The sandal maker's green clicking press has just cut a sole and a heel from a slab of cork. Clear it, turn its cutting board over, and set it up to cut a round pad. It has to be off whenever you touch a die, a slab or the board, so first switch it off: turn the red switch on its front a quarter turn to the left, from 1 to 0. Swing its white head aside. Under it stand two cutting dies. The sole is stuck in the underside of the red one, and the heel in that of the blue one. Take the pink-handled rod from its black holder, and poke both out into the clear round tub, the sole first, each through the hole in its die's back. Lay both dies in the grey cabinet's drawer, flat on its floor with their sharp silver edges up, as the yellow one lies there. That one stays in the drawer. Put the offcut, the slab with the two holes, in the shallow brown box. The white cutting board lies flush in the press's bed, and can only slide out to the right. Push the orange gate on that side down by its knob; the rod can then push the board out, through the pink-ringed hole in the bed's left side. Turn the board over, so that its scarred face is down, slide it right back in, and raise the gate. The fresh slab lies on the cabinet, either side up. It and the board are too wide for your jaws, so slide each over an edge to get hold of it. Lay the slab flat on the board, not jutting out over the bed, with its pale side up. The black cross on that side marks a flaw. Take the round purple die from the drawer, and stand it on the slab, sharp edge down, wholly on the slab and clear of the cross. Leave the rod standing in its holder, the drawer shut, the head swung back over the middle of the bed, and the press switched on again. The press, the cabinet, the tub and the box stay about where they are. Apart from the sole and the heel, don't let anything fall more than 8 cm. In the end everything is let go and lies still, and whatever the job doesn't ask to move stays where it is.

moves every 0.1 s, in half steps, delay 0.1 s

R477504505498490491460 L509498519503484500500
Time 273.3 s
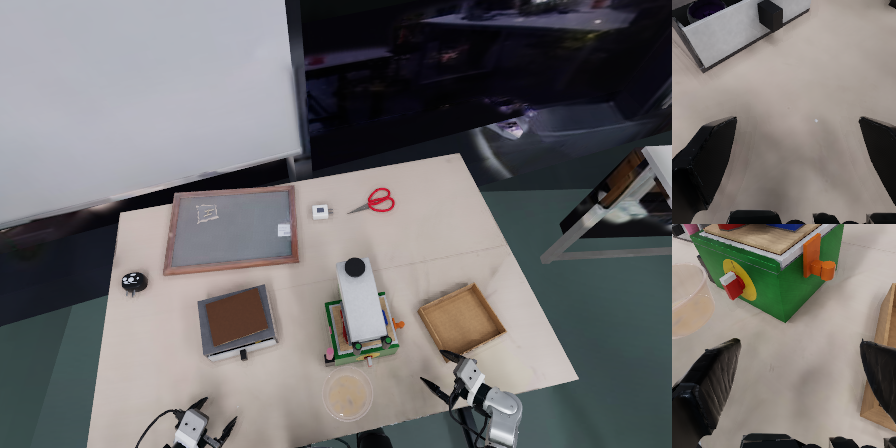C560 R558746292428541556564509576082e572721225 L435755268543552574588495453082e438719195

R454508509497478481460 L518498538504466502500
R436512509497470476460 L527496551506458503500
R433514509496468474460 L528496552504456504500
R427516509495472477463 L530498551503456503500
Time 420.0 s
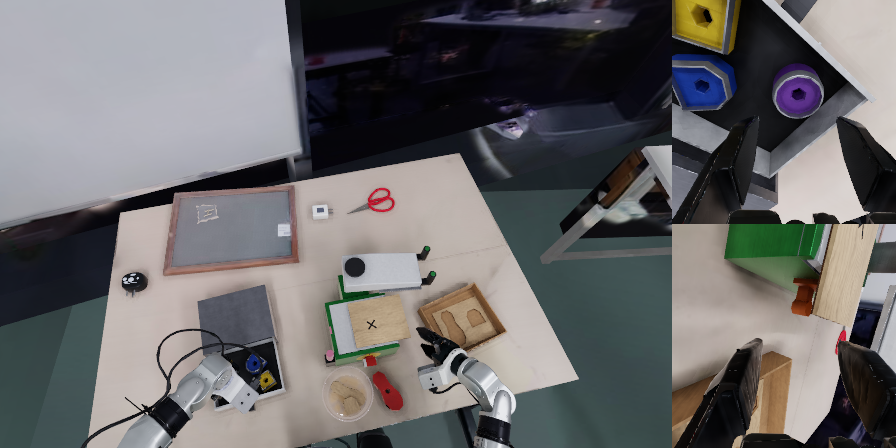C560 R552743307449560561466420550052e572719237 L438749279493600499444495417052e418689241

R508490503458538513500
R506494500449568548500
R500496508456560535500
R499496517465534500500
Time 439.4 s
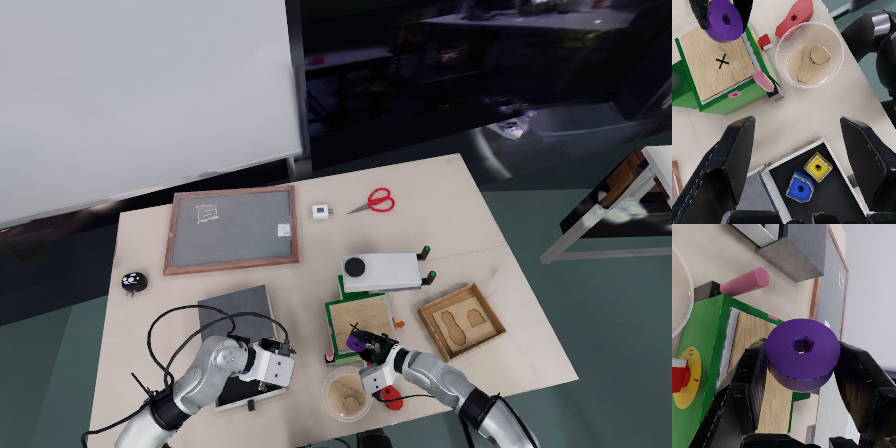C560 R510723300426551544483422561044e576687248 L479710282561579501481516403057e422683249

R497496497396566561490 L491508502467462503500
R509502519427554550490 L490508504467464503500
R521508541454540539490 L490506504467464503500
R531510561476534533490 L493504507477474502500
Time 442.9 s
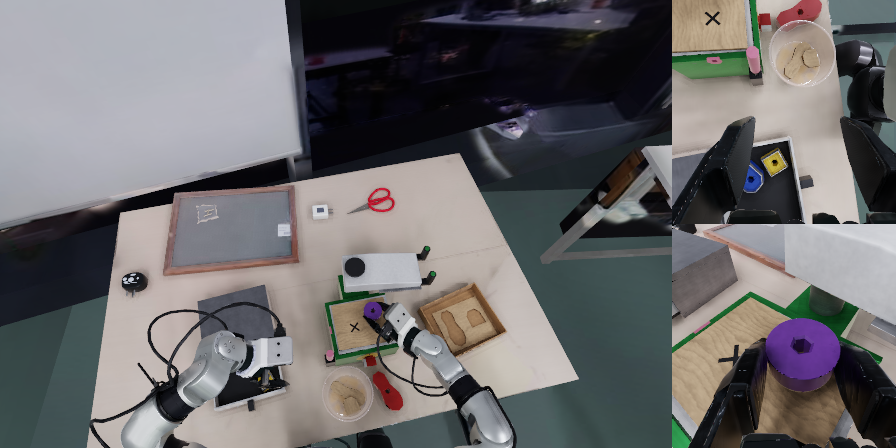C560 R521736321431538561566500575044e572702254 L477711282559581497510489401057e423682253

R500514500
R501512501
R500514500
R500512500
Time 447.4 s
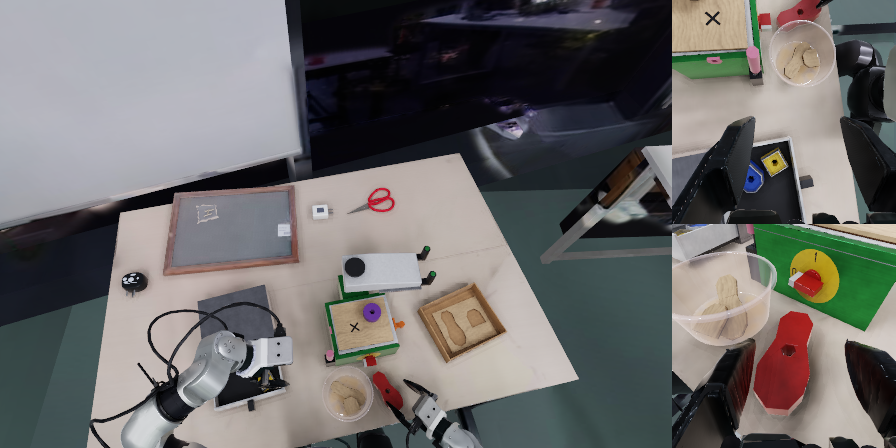C560 R536752277431536563567498574061e580699229 L477711282559581497510489401057e423682253

R502520482
R501516486e499506487
R501512486494500500500
R500510492
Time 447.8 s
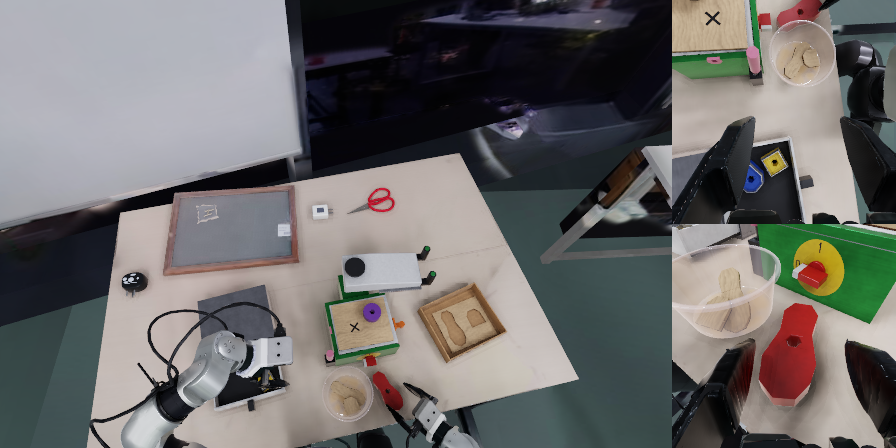C560 R537754275431536563567499574061e580701228 L477711282559581497510489401057e423682253

R499506493
R499508490
R499508490
R499506493
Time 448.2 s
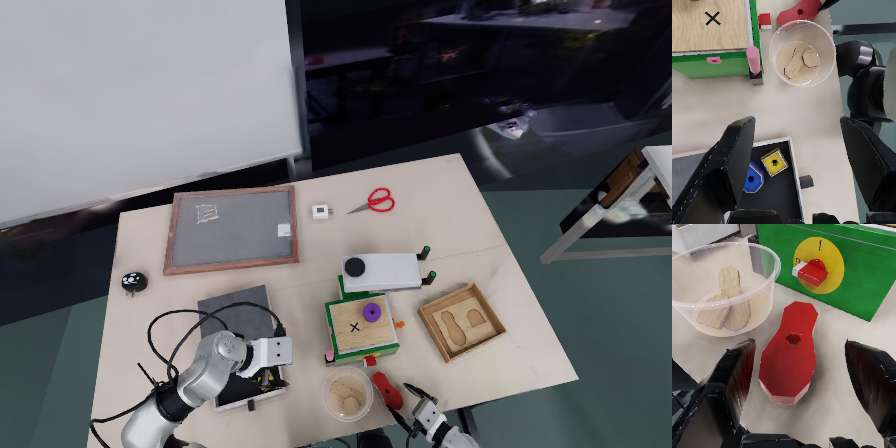C560 R537754275431537563567499574061e580701227 L477711282559581497510489401057e423682253

R500504494
R500502497
hold
hold
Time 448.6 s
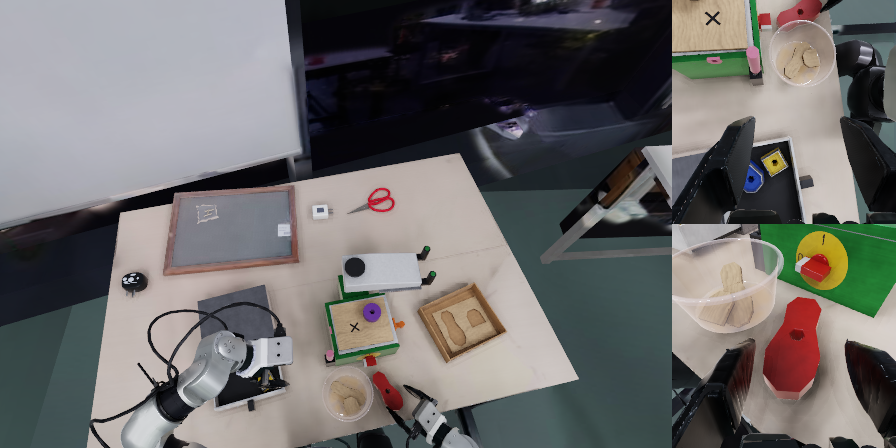C560 R537755275431537562567500574061e580701227 L477711282559581497510489401057e423682253

hold
R490510504
R483518508
R481520512
R488518511
R494512508
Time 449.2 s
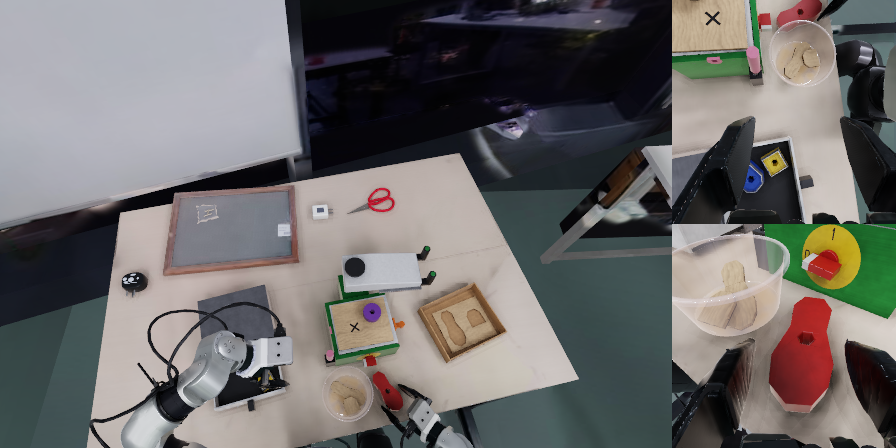C560 R534757275431537562567501574061e579704228 L477711282559581497510489401057e423682253

R497510506
R497512508
R495514510
R495516510
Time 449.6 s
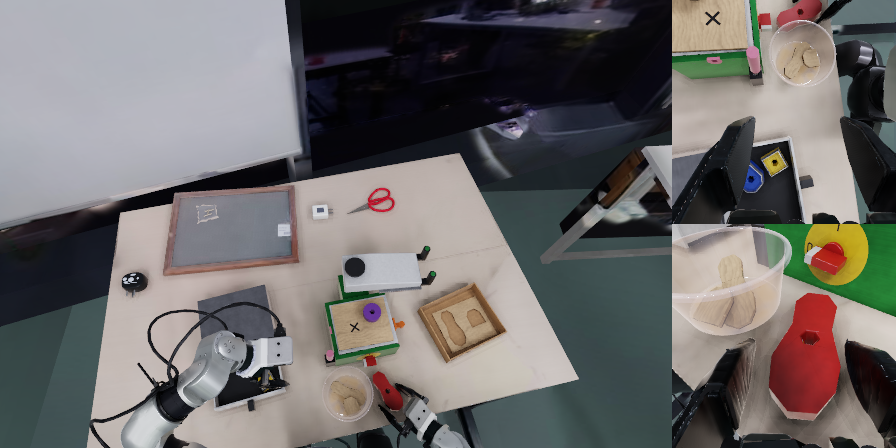C560 R532759276431537562567501574061e579706228 L477711282559581497510489401057e423682253

R497514506
R498508504
R501502504
R501500504
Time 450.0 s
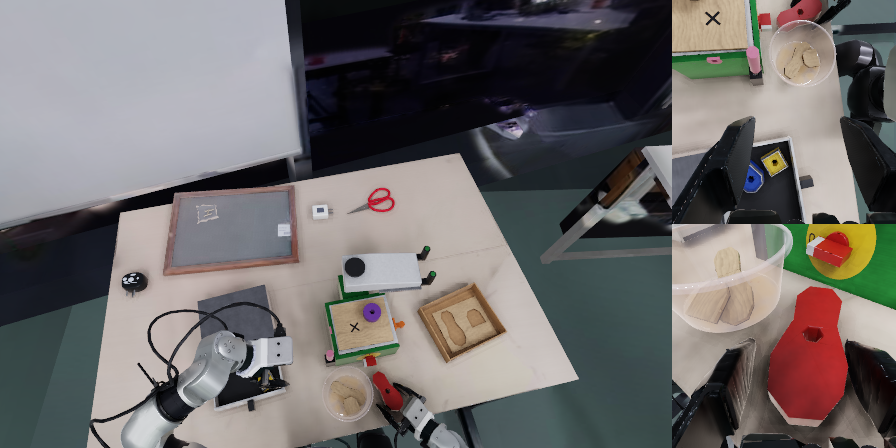C560 R532761277431538562567500574061e578708228 L477711282559581497510489401057e423682253

R501498504
R501500504500502500465
R500500503500500500465
R500498503500500500477
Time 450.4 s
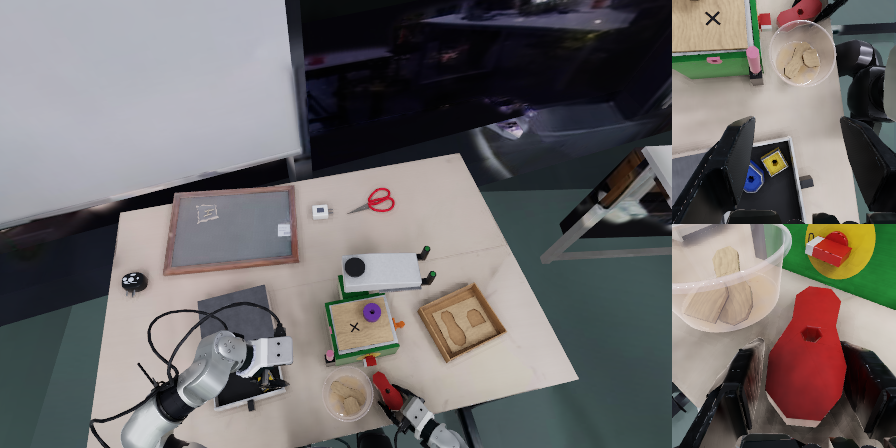C560 R532761277431538562567500574046e578708229 L477711282559581497510489401057e423682253

R500498500500500500484
R500500500500500500484
R500500500500500500484
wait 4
R500472500
R501444501
R488422505
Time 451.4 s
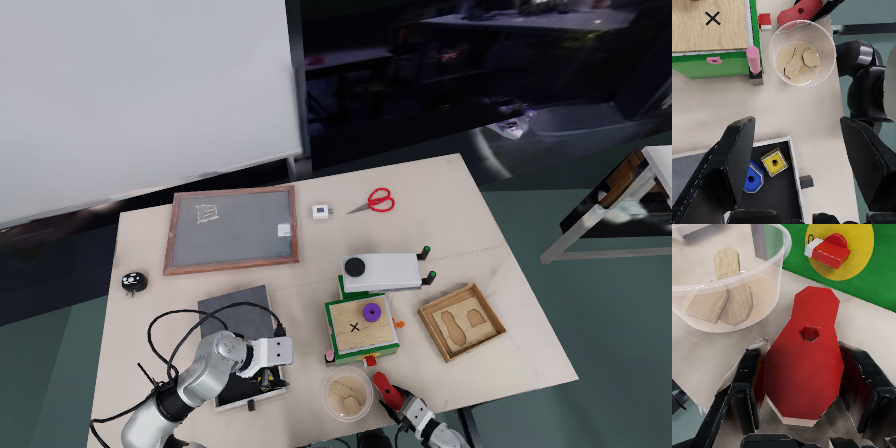C560 R532759277431539561566499575043e579706229 L477711282559581497510489401057e423682253

R477414510
R475428511
R470432514503498503490
R459432518504496502490
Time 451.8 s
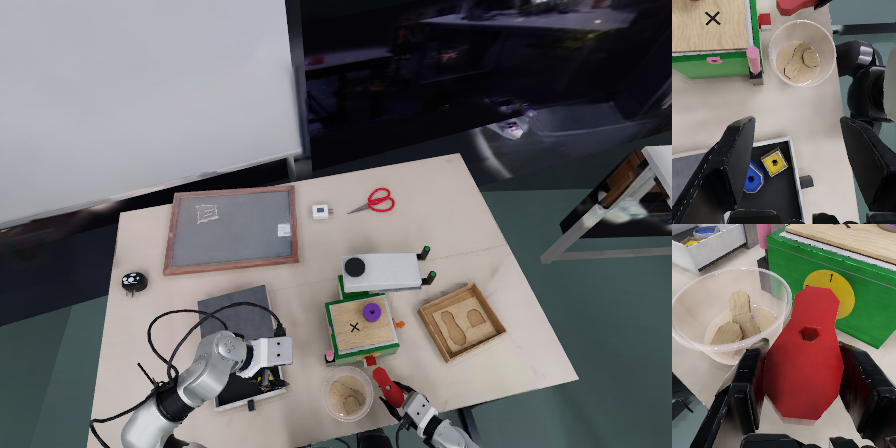C560 R530747278431539561566499575043e581694229 L477711282559581497510489401057e423682253

R457428518504494499490
R449434519506484495490
R445438523509474489490
R458458516508478490490
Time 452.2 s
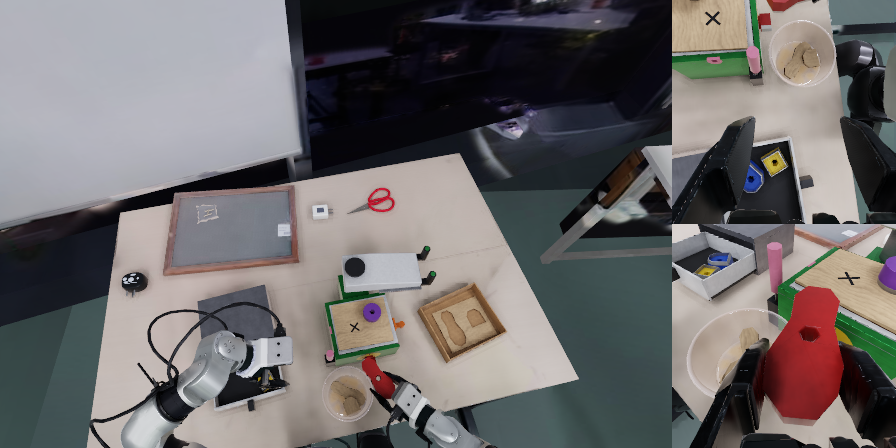C560 R523735281428539558561494579043e580687231 L477711282559581497510489401057e423682253

R461466516509476489490
R458464519509472486490
R448452526515466484490
R448454526514466482490
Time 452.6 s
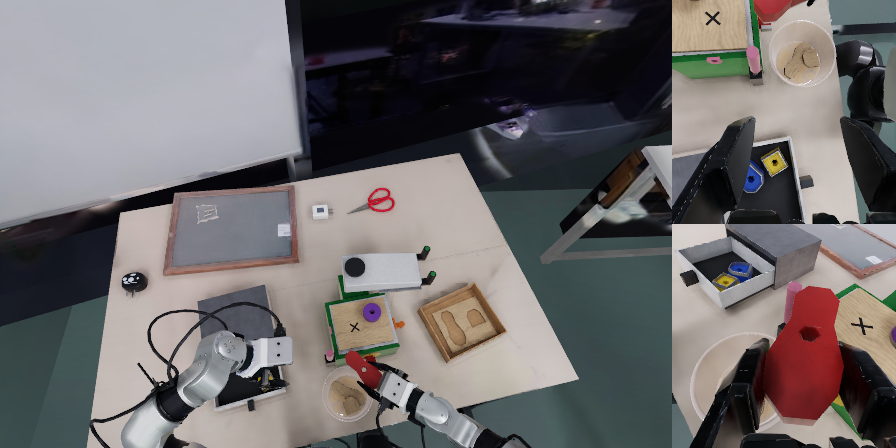C560 R515728284422542547545485588043e580687235 L477711282559581497510489401057e423682253

R449456524514468482490
R453456529514468482490
R473472521547460471490
R493486517580452463490
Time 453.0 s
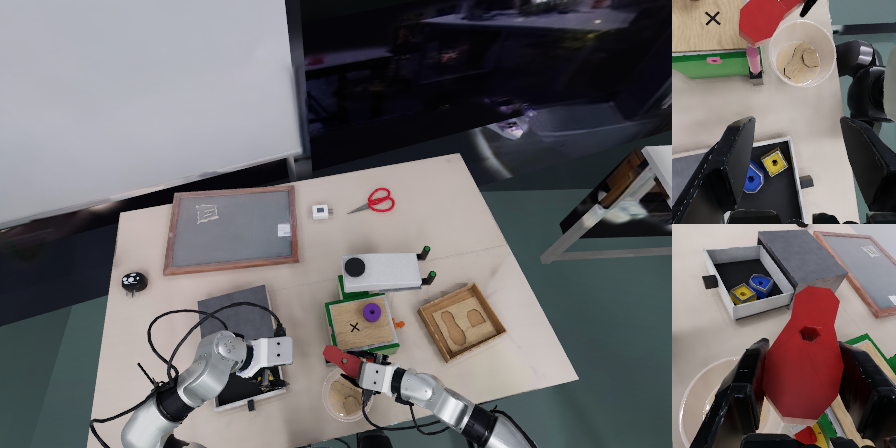C560 R505721287417546532521473594043e578690243 L477711282559581497510489401057e423682253

R504494513608444459490
R500492508614438459490e500520500
R498492504615436458490
R500488508617438456490
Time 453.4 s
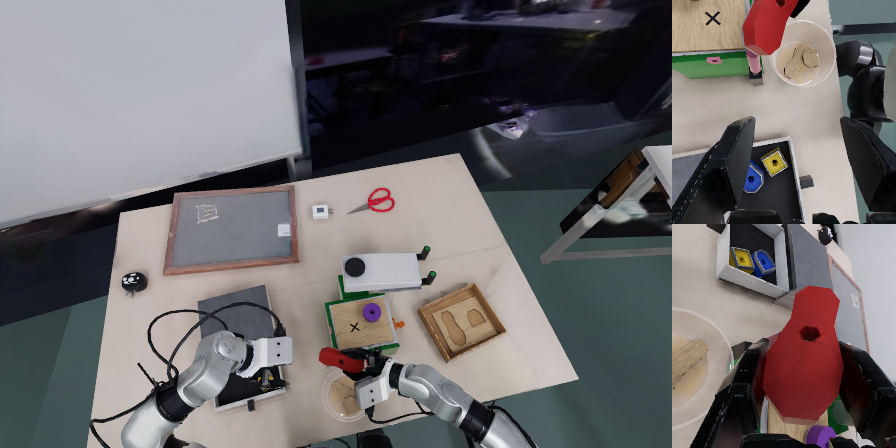C560 R505721288418548531481426565043e578692245 L477711282559581497510489401057e423682253

R500486508618438458490
R500488508615436458490
R501490507615436458490
R501490507615438458490
